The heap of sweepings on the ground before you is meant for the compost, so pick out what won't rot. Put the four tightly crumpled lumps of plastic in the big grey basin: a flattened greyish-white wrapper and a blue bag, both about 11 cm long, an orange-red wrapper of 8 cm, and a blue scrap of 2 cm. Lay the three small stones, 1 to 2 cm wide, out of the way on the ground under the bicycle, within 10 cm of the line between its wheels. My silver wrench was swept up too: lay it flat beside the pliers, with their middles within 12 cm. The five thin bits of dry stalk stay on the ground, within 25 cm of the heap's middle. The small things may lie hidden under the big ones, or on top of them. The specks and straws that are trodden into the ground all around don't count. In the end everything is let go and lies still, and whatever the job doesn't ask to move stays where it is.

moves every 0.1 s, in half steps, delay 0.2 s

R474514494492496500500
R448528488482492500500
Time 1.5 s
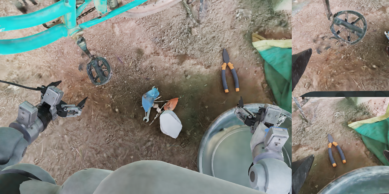C576 R588739304518558580598497481101e570684155 L445744318544560566584498445102e393656188

R432530489480488503500
R432526491482488502500e521506520
R434530489480488501500e524508523
R434530489479488499500
R434528491482488500500
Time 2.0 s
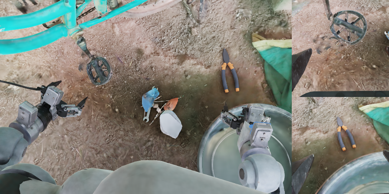C576 R576746300512570570599495489101e574685158 L445744318544560566584498445102e393656188

R434530489480488501500
R438534488479486499500e628480589
R434534491479486499500
R436536490479486499500
R436534490481486498500e554494598
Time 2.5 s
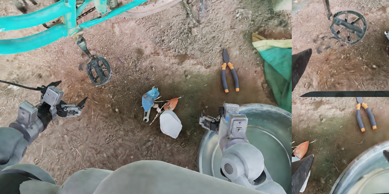C576 R558755296504583555600495500101e595683175 L445744318544560566584498445102e393656188

R442536489481488498500
R442536489479488499500
R438538488479488499500e517498601
R442536491481486498500e514496602
R447534492481488498500
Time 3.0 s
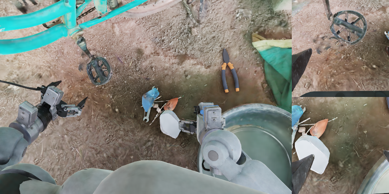C576 R542764292499592539599497511101e603683196 L445744318544560566584498445102e393656188

R457528494485492497500
R464524494487492499500e494498561
R483516496492496500500e509486549
R490510502496496499500
R485512497494496499500
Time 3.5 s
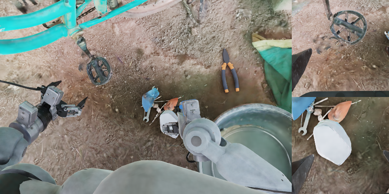C576 R531770290496596526598499518101e603683214 L445744318544560566584498445102e393656188

R480512494494496499500e499490541
R485510499496498499500e508482550
R492508502498498499500
R489508498496498499500
R487510497494498499500e501486539
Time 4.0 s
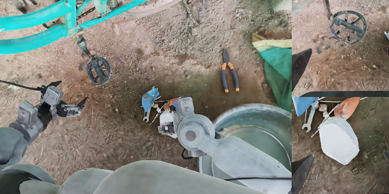C576 R527772290496597522598499521101e604680223 L445744318544560566584498445102e393656188

R487508499496496499500e506478550
R497504505
hold
Re505492511
Re504492509
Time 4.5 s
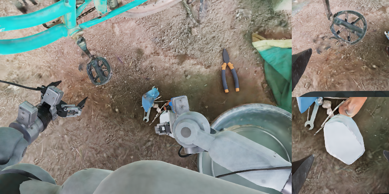C576 R525774289496598519597499523101e604678229 L445744318544560566584498445102e393656188

hold
hold
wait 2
R495526505500506500500
R493552512500510500500
R496566509e480502529
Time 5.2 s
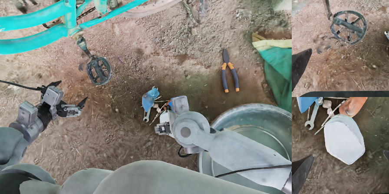C576 R525775290496598520598500521101e603678231 L445744318544560566584498445102e393656188

R502568508e484494537
R508562515
R507560513
R506538507500500500460
R506516499500500500460e498496511
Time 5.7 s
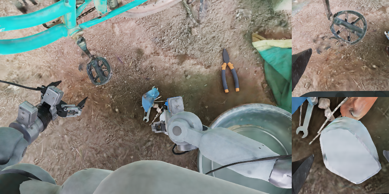C576 R523790293496598519598500519101e598679236 L445744318544560566584498445102e393656188

R504502499500500498460e502494510
R504500501500500498460
R500500502500500500460
R502500501500500500460
R502476501
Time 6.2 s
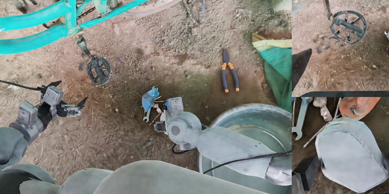C576 R523792293496598519598500519082e598679237 L445744318544560566584498445102e393656188

R504452501
R497414503
R495392503e538460520
R489424507e525468521
R494470508
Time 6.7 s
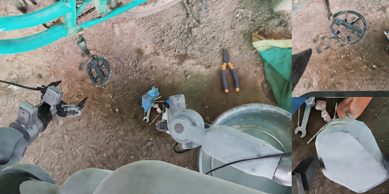C576 R525781292497598518598499518082e601677237 L445744318544560566584498445102e393656188

R499500494
R501502496
R499500496
R499500496
hold
hold
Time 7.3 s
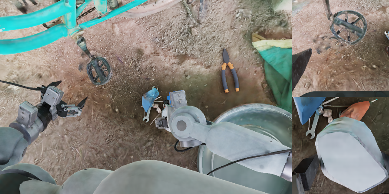C576 R524775293496598519598500519082e604672240 L445744318544560566584498445102e393656188

hold
R511476495497490497490
R524450490496480493490
R532434497498476492490
R532434495498476492490e540426540
R537440491498476492490e541416544
R548444493500474492490
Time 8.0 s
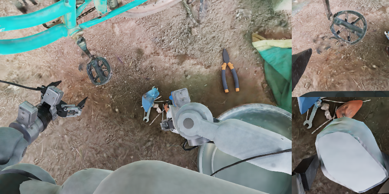C576 R529765290499599515594496533082e610665242 L445744318544560566584498445102e393656188

R556458483496476493490
R557466480496476493490e537418518
R562476483498476490490e531396536
R568484484498474490490
R572492481498476490490
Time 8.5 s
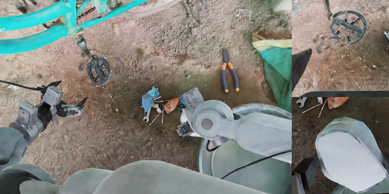C576 R541755287502599512586492551082e619647247 L445744318544560566584498445102e393656188

R573496479496476491490e511410522
R571498477496476491490e505412523
R574498481497476488490
R569506478495476489490
R568512476496476491490e498448511
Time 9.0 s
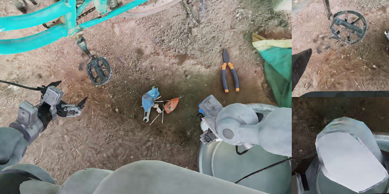C576 R558754282507599511572487568082e623626252 L445744318544560566584498445102e393656188

R567520480496480493490
R565528481496486493490
R558540482499494496490
R552550486e484494520
R544560486e473502535
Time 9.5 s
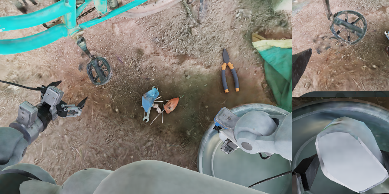C576 R575760276512599510558485580082e623618253 L445744318544560566584498445102e393656188

R541560492
R537564493
R532566488e478536522
R529564493e475534524
R528560496
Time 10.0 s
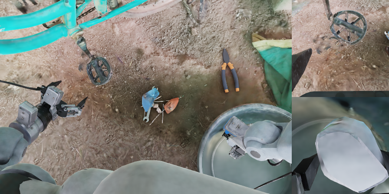C576 R583775273511599510559485580082e620623257 L445744318544560566584498445102e393656188

R522556497
R514550497
R506530501500498498520
R503510503500500498520
R499500506500500500518
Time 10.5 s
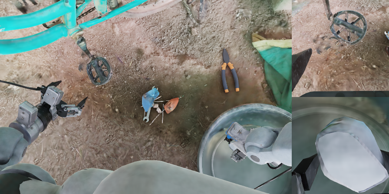C576 R588788271512599509558485580083e616630259 L445744318544560566584498445102e393656188

R499500504500500500506
R499500504
R499500504
hold
R496472499
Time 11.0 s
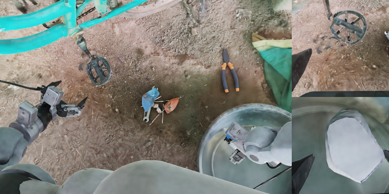C576 R587788272512599509558485580101e616630260 L445744318544560566584498445102e393656188

R493444496
R484430502500506502500
R478432503501512504500
R468436514504520507500
R464440521504524507500e507456496
